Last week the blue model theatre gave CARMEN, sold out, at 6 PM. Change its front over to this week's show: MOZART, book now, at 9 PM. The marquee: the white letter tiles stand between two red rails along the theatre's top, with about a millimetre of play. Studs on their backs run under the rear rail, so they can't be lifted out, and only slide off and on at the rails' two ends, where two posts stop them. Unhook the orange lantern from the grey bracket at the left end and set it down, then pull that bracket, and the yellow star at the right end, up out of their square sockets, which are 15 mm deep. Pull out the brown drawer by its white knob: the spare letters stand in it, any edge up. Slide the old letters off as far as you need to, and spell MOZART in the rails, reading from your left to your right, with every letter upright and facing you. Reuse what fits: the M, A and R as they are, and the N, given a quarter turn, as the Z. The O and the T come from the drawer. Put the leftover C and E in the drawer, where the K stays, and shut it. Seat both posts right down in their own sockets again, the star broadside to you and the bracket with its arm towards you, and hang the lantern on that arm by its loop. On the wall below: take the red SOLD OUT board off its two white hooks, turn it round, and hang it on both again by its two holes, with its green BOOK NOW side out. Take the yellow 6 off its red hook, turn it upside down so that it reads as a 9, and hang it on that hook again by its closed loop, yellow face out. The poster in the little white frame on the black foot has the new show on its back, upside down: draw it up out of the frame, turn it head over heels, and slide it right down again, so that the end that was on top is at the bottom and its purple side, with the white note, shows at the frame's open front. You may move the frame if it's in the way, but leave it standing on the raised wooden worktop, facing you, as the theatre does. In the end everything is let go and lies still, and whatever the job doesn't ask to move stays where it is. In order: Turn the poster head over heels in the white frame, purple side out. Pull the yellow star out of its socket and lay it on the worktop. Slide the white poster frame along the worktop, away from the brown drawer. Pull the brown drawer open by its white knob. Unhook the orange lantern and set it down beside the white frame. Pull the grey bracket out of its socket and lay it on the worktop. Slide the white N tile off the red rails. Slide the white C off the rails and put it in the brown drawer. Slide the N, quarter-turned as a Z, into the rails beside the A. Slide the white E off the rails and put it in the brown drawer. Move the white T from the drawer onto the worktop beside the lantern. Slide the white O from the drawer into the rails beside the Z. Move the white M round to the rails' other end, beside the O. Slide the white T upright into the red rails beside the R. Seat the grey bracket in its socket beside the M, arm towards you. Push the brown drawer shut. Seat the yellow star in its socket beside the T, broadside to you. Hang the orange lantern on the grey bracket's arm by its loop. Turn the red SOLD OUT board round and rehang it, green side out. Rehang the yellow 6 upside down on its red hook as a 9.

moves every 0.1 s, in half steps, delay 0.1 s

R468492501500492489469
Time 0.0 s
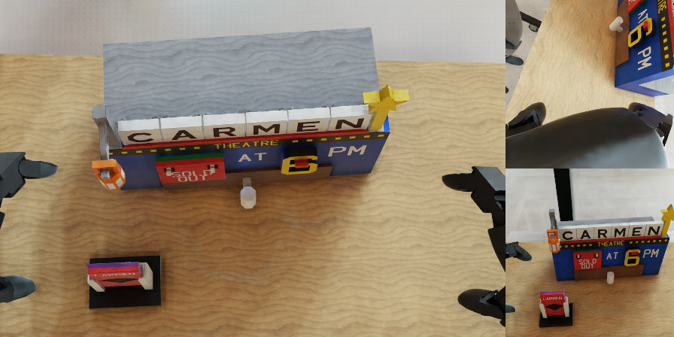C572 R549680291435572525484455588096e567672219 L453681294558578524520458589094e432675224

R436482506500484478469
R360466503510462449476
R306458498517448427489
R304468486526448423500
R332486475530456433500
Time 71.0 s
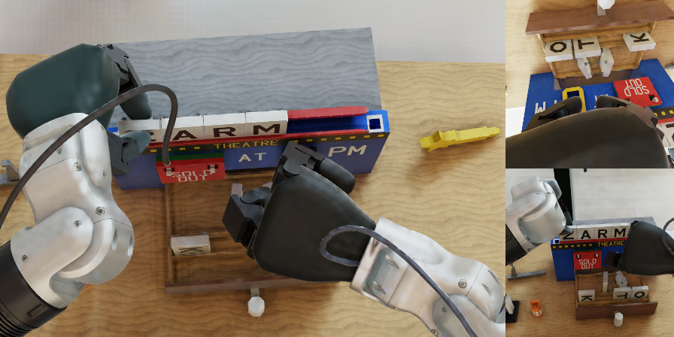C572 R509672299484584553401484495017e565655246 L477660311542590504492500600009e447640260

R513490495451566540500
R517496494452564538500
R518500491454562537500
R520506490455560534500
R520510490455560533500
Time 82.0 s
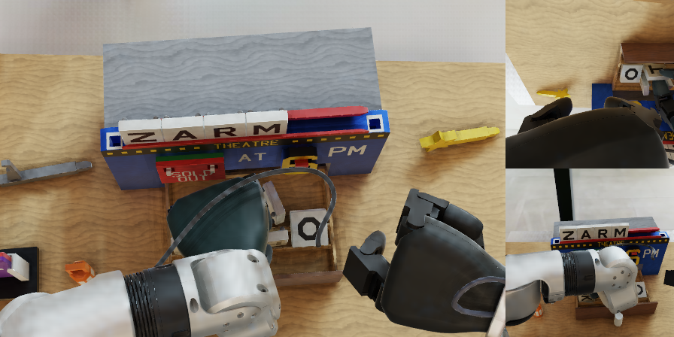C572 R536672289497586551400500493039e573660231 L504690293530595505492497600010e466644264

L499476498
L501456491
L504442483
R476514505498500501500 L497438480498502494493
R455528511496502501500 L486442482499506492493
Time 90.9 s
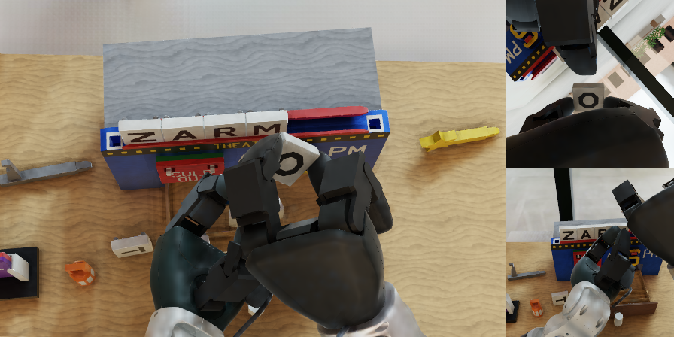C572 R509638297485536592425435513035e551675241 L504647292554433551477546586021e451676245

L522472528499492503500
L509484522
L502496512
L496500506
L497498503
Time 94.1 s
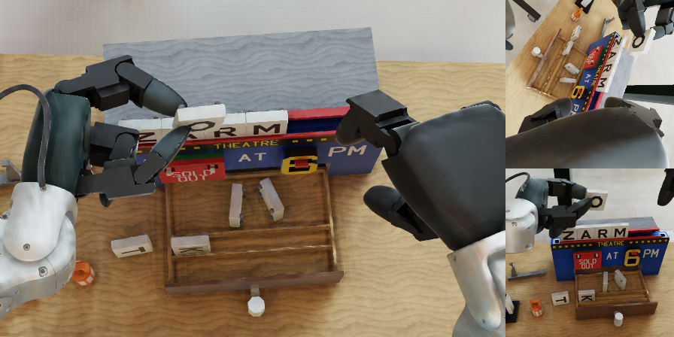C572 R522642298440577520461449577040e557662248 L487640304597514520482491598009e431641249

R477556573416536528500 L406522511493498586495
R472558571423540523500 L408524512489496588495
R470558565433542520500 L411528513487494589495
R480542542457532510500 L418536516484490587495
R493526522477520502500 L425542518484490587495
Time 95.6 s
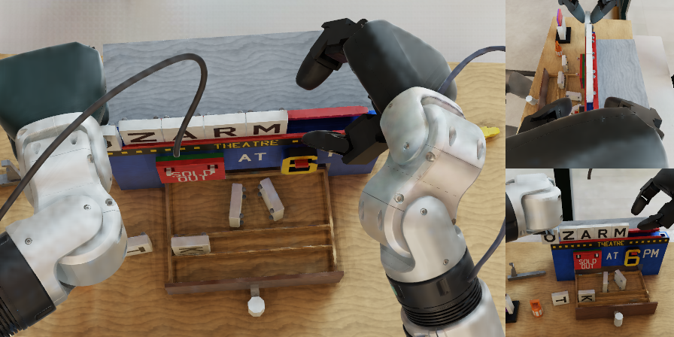C572 R514655313426567496494500600040e542652260 L468659310509600500495500600009e448624258

L495496504
L495496504
L495496504
L497496503
L499498503
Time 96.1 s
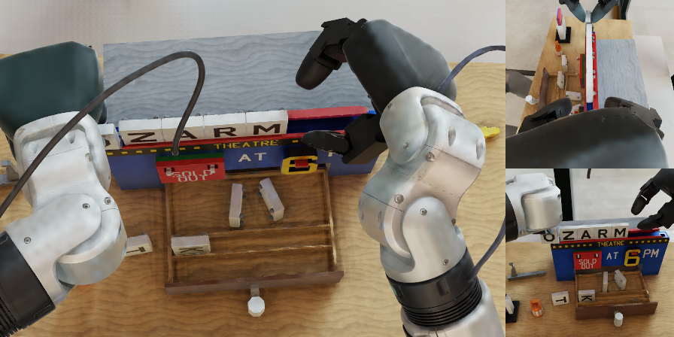C572 R514655313426567496494500600040e542652260 L468659310509600501494500600009e448624258

hold
hold
hold
R487510499500500500488
R474522499500500500488
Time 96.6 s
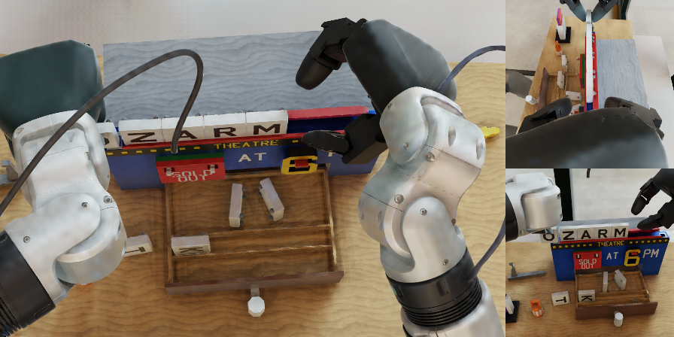C572 R514655313426567496494500600039e542653260 L467659310509600501493499600009e448624258

R467532498500500500492
R467538498
R480526497
R491514499
R502506499
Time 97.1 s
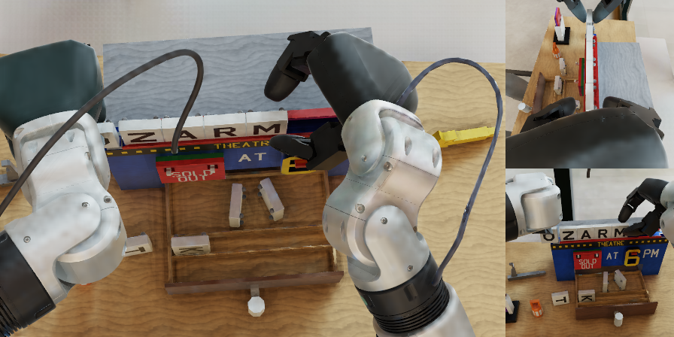C572 R508659313426567496493499600032e539656259 L467659310509600501493499600009e448624258

R502508499
R502508499
R502508499
R499504498
hold
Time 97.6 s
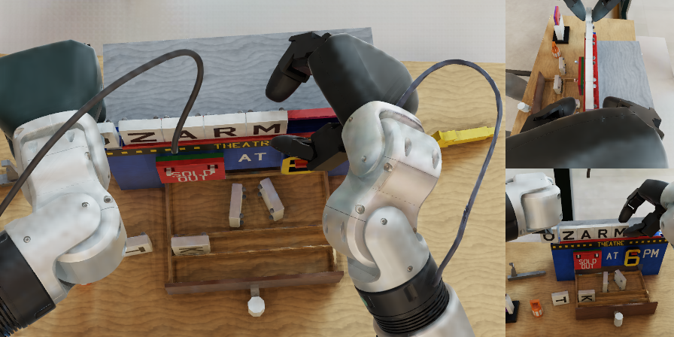C572 R508660313426568496494499600032e539656259 L467659310509600501493499600009e448624258

hold
hold
R500502500497500499469
R500500500497500499469
R500500500500500500479
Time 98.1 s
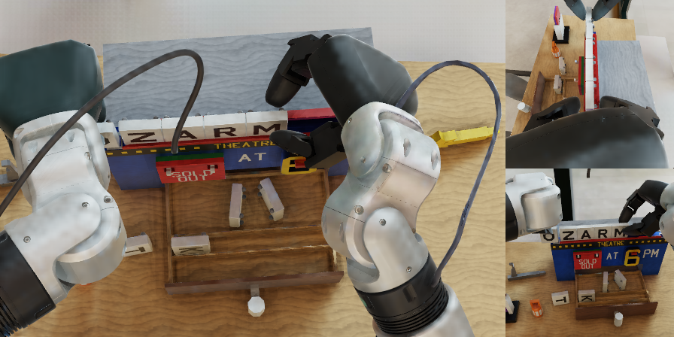C572 R508660313427568496494500600018e539656259 L467659310509600501493499600009e448624258

R500498500500500500491
R500498500500500500491
R500498500500500500491
hold
R504496500
R509494501
R529494502
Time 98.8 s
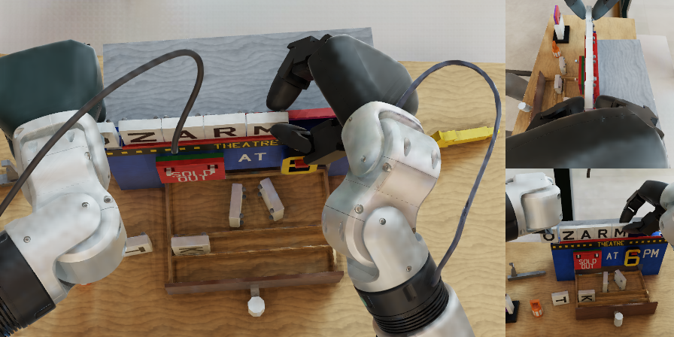C572 R508660313427568496494500600012e539656259 L467659310509600501493499600009e448624258

R546494504
R562494506
R560494505
R564494505
R569494506
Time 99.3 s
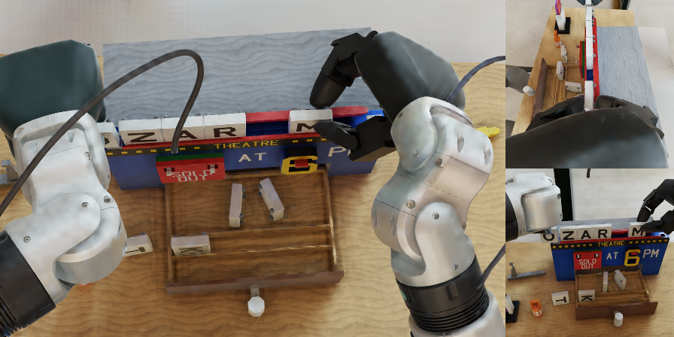C572 R518660314427568495494501600012e544656258 L467659310509600501493499600009e448624258

R569494506
R564494505
R560494507
R560494505
R553494505
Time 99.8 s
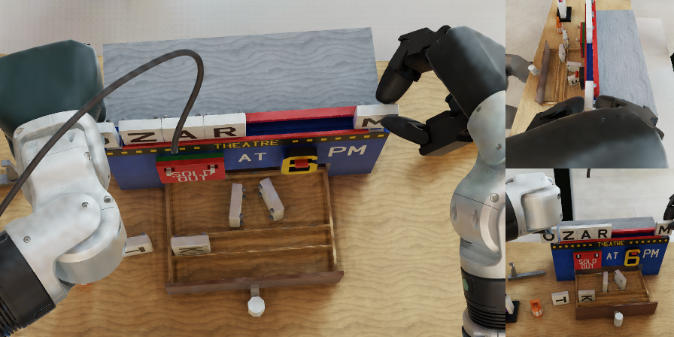C572 R533660315427569495494501600012e551654256 L467659310509600501493499600009e448624258

R545490504
R523492504
R511494500
R500496500
R500496500
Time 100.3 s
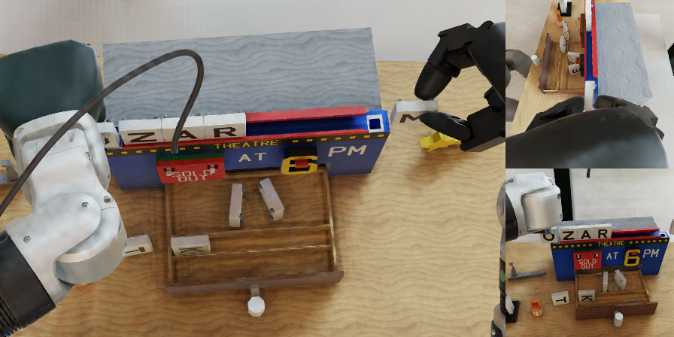C572 R540659315427569495494501600012e554652256 L467659310509600501493499600009e448624258

hold
hold
hold
hold
hold
hold
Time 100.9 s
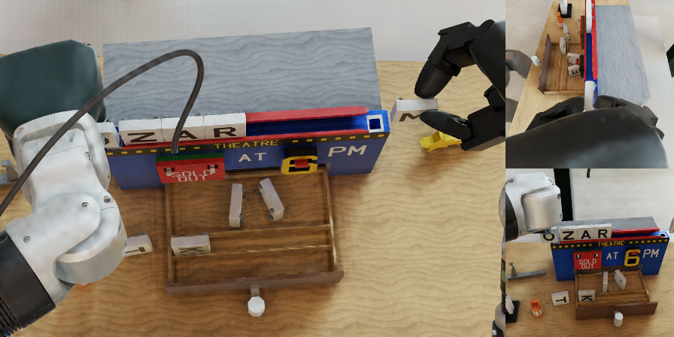C572 R540659315427568496494500600012e554652255 L467659310509600501493499600009e448624258

hold
L500502500
L502504499
L507504502
L513502501
L515502501
L515502499
L517502500
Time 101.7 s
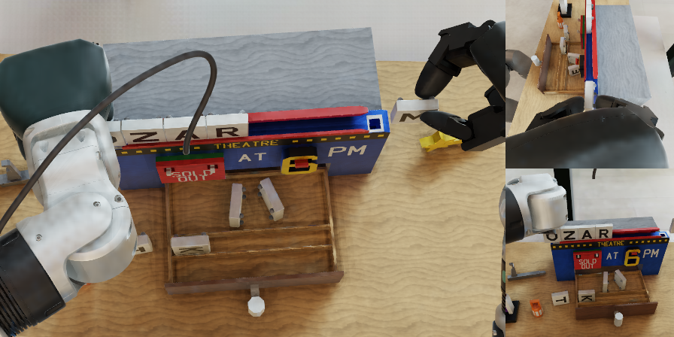C572 R540659315427568496494500600012e554652255 L469659311509600502493499600009e449624259

L516502498
L516502498
L518502497
L519502499
L519502499
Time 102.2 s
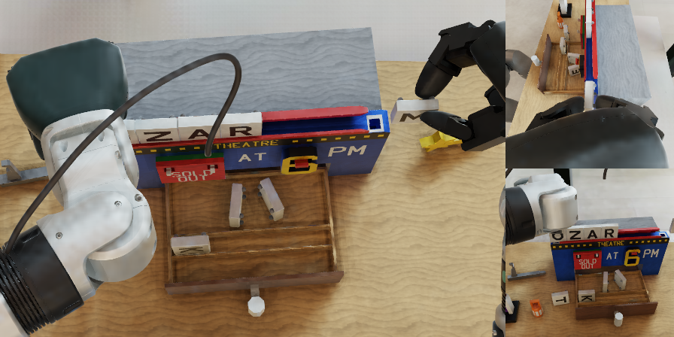C572 R540659315427568496494500600012e554652255 L472659311509600503493498600009e452625260

L519502499
L521502498
L521502498
L521502498
L519502499
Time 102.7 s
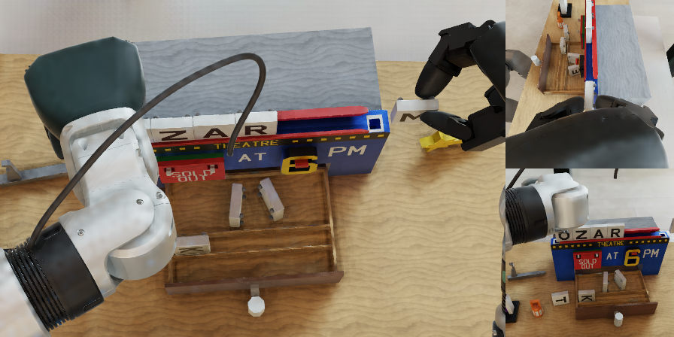C572 R540659315427568496494500600012e554652255 L476659311509600502492498600009e455625260

L515502499
L510502498
L507502497
L506502498
L506502498
L506502498
L504502499
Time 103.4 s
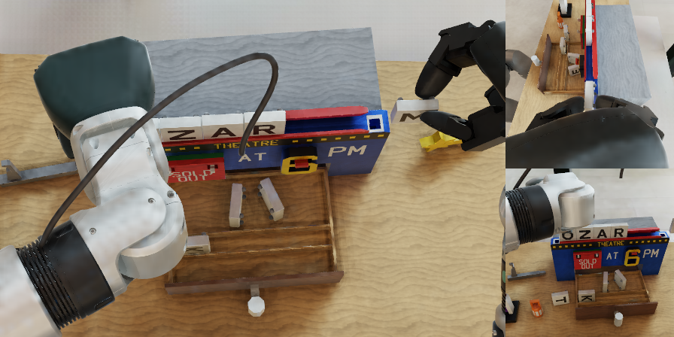C572 R540659315427568496494500600012e554652255 L477659311509600502492499600009e456625261

hold
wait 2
R484476498501502502492 L501502497497500499521
R469454493502504506492 L501502497497500499521
R424412480507512512492 L499474498497500499516
R389382468509520518492 L490442502503498501511
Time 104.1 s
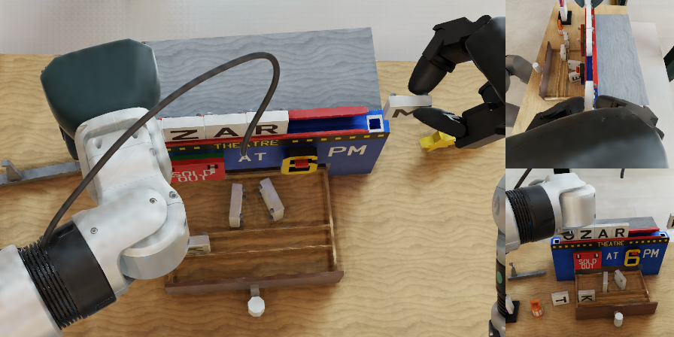C572 R537654315425566497495499600012e553651256 L479659311510599500494501600015e456624261

R390398465510520515492 L490434502504498483508
R415436469507520512492 L491446504504500466506
R449478479503516507492 L511456502503506437505
R465490486502512506492 L532456500505512419505
R483498494503506501492 L554458501506516405505
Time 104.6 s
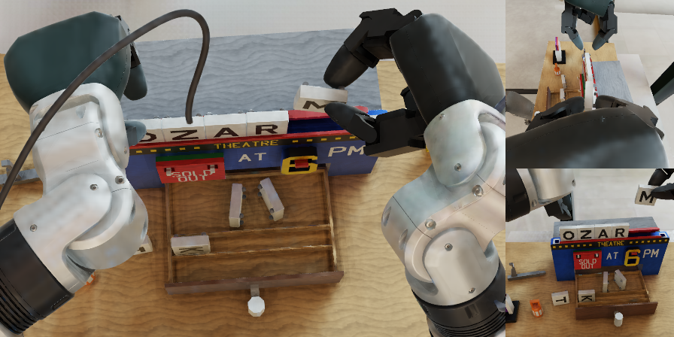C572 R518638308419558509506493600012e546646260 L478649311533594501495501600020e451621258

R493498498 L570454499509518402505
L577454498511518406500
L574452497510514410500
L566454494508512415500
L563454491507512418500
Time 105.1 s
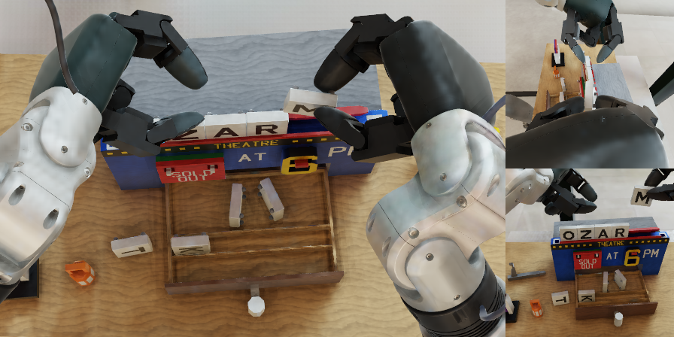C572 R516637308419558511508492599012e545646260 L492645311584553497505499600021e444633258

L548454490506508433500e505560507
L537456490507506446500e508550505
L519464493507502463500
L506470498508500476500
L504480494504500488500
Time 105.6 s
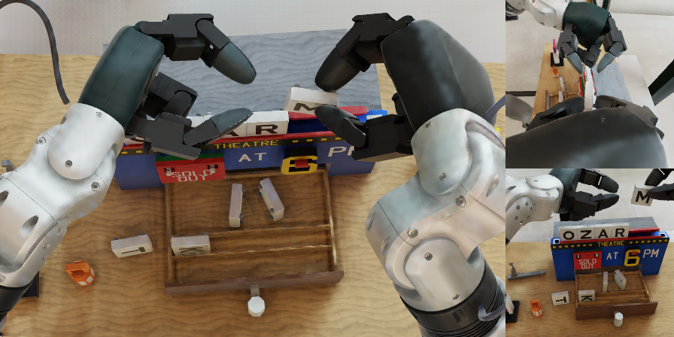C572 R516637308419558511508492599012e545646260 L500640310599516494507494600021e445644259

L502486495502502493500
L500492496
L499494496
L499494498
L499494498
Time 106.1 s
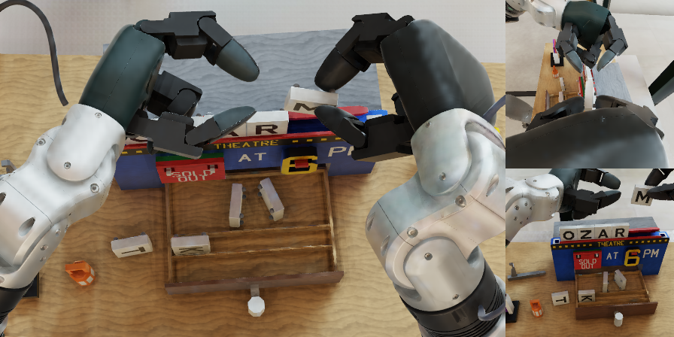C572 R516637308419558511508492599012e545646260 L501638310599512493508493599021e445645259

L499496498
hold
hold
hold
hold
